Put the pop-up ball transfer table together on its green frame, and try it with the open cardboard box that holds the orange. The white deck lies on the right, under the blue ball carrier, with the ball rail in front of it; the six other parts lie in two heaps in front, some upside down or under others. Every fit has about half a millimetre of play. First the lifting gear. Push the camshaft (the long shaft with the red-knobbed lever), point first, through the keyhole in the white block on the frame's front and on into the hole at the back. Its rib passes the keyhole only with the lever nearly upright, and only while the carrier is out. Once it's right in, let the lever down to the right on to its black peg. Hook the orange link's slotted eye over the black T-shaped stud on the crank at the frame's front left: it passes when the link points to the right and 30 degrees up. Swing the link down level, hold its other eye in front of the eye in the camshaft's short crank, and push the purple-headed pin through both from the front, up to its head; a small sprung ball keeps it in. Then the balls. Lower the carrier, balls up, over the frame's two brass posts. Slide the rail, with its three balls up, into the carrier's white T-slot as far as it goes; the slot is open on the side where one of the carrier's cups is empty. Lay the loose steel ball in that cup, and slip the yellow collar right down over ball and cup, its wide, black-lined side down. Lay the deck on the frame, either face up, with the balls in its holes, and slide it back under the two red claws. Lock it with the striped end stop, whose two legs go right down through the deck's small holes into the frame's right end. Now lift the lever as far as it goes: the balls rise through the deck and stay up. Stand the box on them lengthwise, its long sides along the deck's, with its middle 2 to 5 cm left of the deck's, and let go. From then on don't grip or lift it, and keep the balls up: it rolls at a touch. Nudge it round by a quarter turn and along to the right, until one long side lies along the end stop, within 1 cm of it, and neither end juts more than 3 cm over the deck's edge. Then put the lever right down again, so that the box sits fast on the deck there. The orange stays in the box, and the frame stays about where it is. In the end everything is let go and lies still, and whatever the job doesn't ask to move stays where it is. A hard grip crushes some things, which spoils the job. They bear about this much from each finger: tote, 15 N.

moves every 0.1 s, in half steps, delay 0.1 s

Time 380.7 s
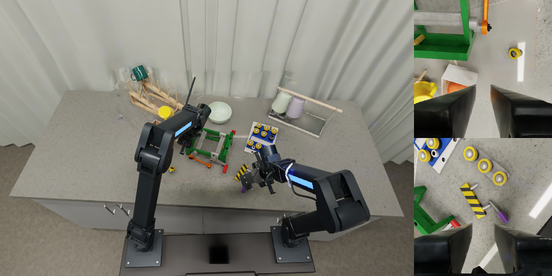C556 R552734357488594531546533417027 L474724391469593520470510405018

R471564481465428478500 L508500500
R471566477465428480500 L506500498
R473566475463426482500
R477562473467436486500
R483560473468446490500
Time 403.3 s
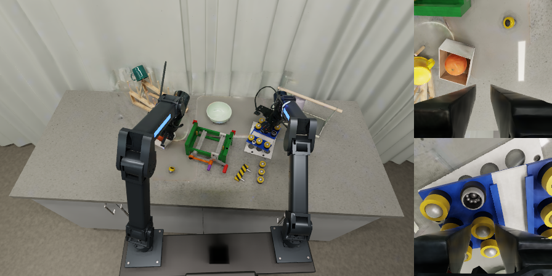C556 R574743426486598514425499434029 L458708391470593520469511405017

R475382487496538500490
R471388485496540500490
R449414479496548500490
R431436477496552500490
R411460476500558500490
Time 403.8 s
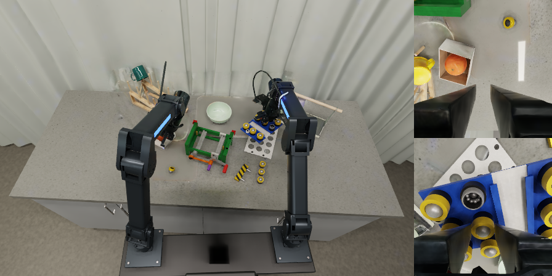C556 R567726423493599512409499458029 L458708391470593520469511405017

R403474473502562500490
R405476477506564498490
R409472484510566496490
R411474486512562499490
R411476484514560499490
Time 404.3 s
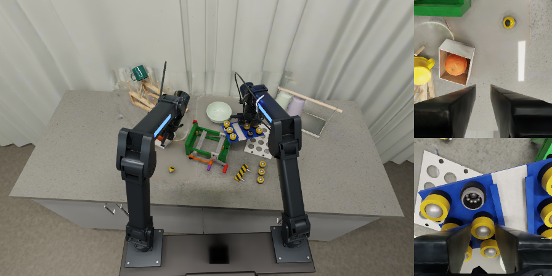C556 R544726415503599511400503501029 L458708391470593520469511405017

R410484488514554499490
R410488490516548499490
R410496494516544499490
R412502494514542499490
R420504496516538499490
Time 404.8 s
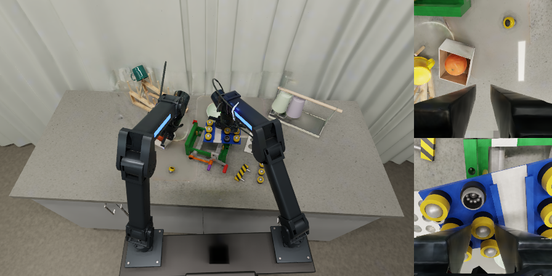C556 R519729409510598516408503538029 L458708391470593520469511405017

R428504495516534499490
R456510502514526499490
R478516507512518499490
R499510514510512496490
R507502518510506496490
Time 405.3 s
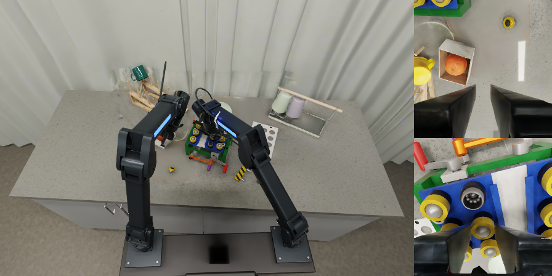C556 R507735407512597519414501552029 L458708391470593520469511405017

R507492514508504496490
R505486514506502496490
R508484510506502496490
R508484508506502496490
R510484508506502496490
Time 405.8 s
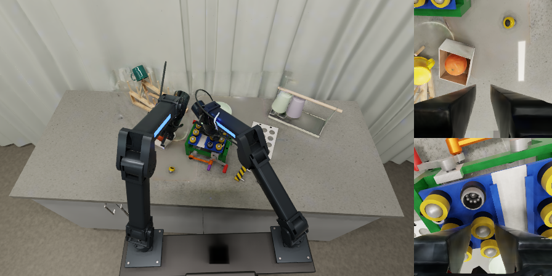C556 R506737408512597520415500553029 L458708391470593520469511405017

R510482508504500496490
R510484506504500496490
R508486506
R502488508
R500490506
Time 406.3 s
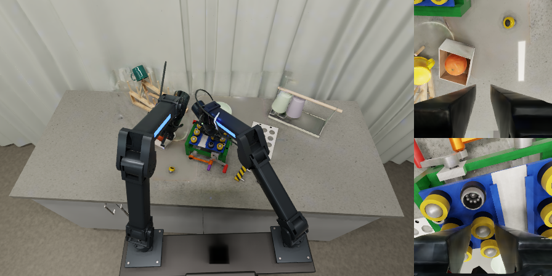C556 R508736408515597521416501553029 L458708391470593520469511405017

R498492504
R498496504
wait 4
R500500500
R502504498
R502506498500502500490
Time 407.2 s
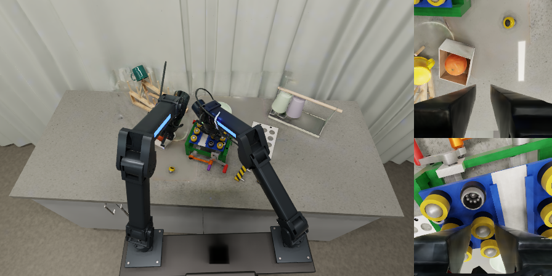C556 R508735409514597522415500553029 L458708391470593520469511405017

R502508498
R502510498
R502514498
R502516496
R502516498
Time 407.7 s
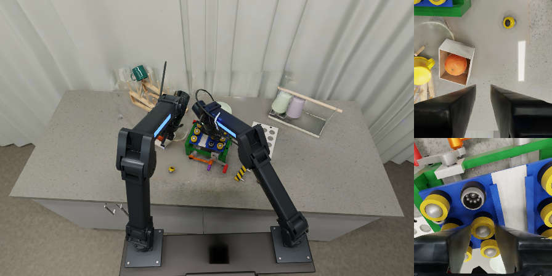C556 R508737409514597522415500553029 L458708391470593520469511405017

R502520498
R502516498
R502520498
R502524496
R500524498
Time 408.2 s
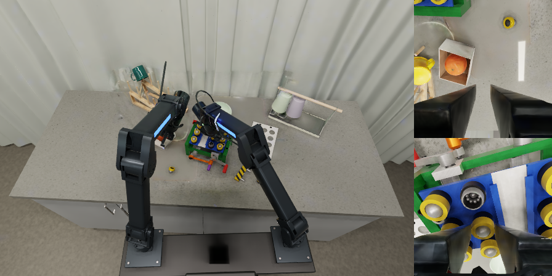C556 R508739409514596523415499553029 L458708391470593520469511405017

R500526498
R500528500
R500526500
R500526500
R500526500
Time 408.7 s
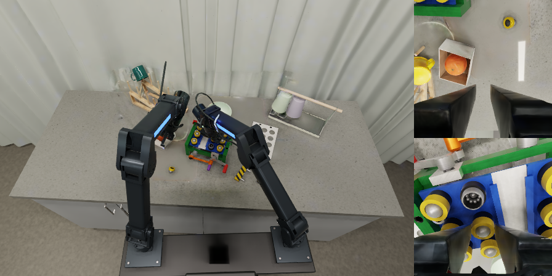C556 R508742408514597522416500554029 L458708391470593520469511405017

R500522500
R500520500
R500518500
R500516500
R500514500
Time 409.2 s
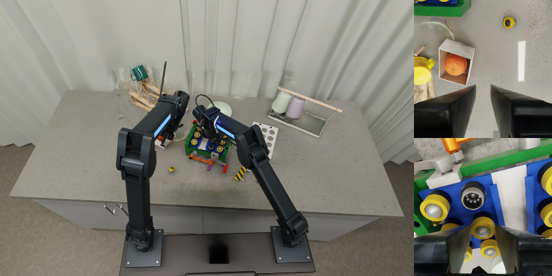C556 R508744408514597522416500554029 L458708391470593520469511405017

R500512500
R500512500
R500510500
R500506500
hold
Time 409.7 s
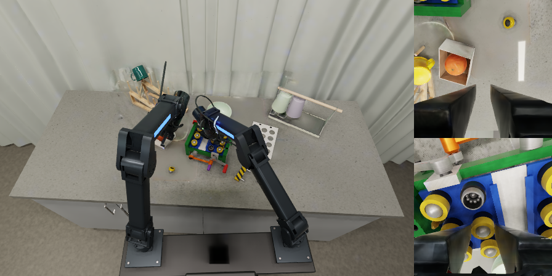C556 R508745408514597522416500554029 L458708391470593520469511405017

hold
R500502500500500500514
R500502500500500500509
R500502500500500500507
R503506488
R503506488
R502504490
R499494488
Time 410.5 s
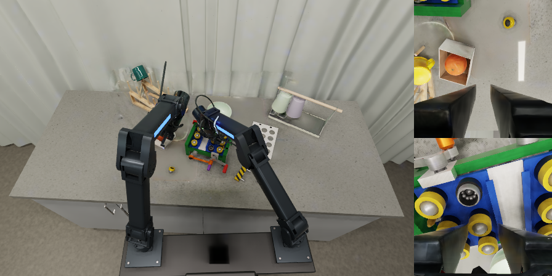C556 R508745410514596524416499554037 L458708391470593520469511405017

R498484490
R503464484498504502500
R507448480498508504500
R534450468495524514500
R562460455491536520500
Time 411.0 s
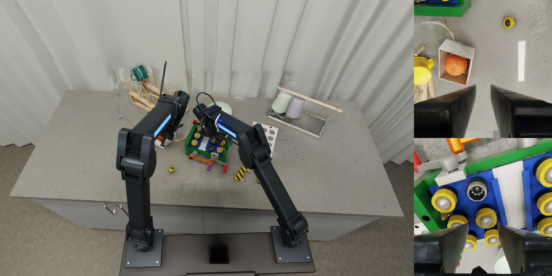C556 R509738406513597521418499557037 L458708391470593520469511405017

R590472452489552527500
R598474453488560531500
R599484449488560533500
R595490449488560533500
R590514452488558531500
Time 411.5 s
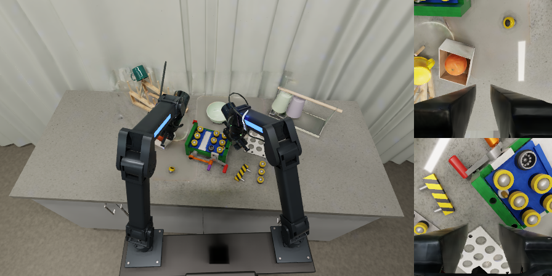C556 R532733393500600508450493586037 L458708391470593520469511405017

R586532456491556530500
R582552458493552528500
R580560462493550528500
R580562464495550528500
R582562464497550530500
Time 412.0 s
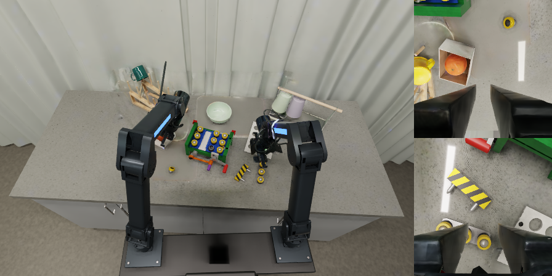C556 R555743382481598503493496600037 L458708391470593520469511405017

R567560471499542526500
R551556478501536520500
R523540489501520514500
R506526496502510508500
R496512502
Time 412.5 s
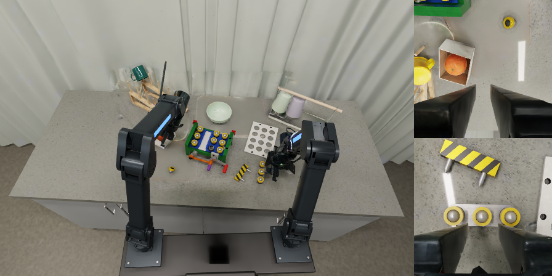C556 R568756376468594509522498597037 L458708391470593520469511405017

R496504498
R496500498
R496500496
R496500496
R496500496
R496500498
hold
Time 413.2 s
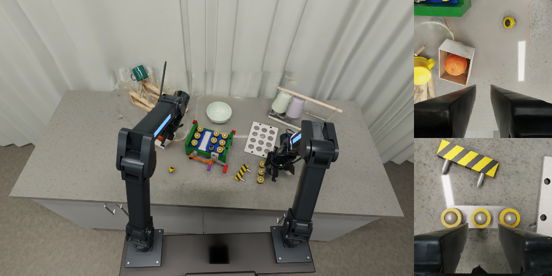C556 R568757376467594510523498597037 L458708391470593520469511405017

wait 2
R496510498
R492518496498500500500
R494514498
R494514502
R496514504
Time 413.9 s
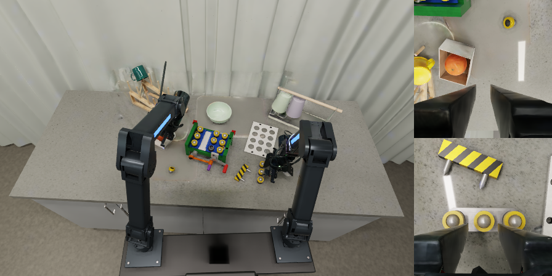C556 R567759375467594509523499597037 L458708391470593520469511405017

R494516502
R494514504
R496512502
R496512502
R496514502
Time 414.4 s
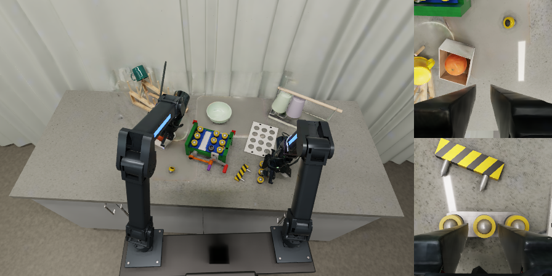C556 R565762375467594509523499597037 L458708391470593520469511405017

R496510502
R500504502498500500463
R500500502500500500463
R500500500498500500473
R500500500500500498473
